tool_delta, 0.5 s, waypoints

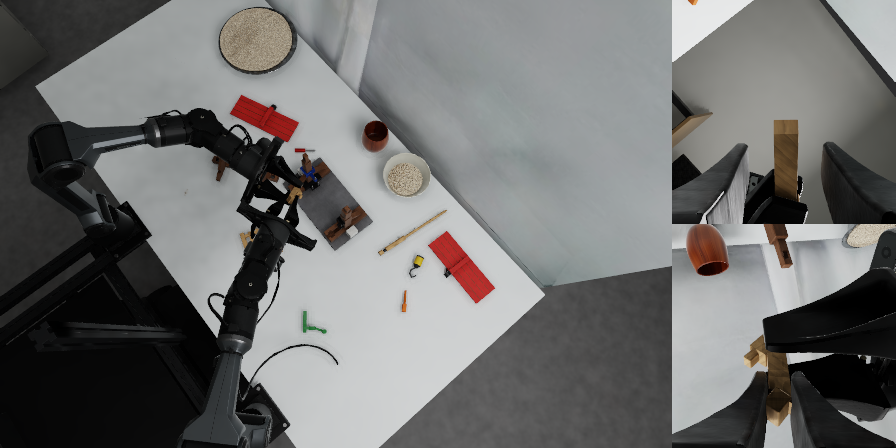R -94 836 270, 28 39 88, -85 -32 42, 13. L -95 852 298, 84 19 -51, 50 -64 58, 39. Camera 1132, 0 97 26, 100 0 0

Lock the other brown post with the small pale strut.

R500500500500500500487 L500500501500500500461
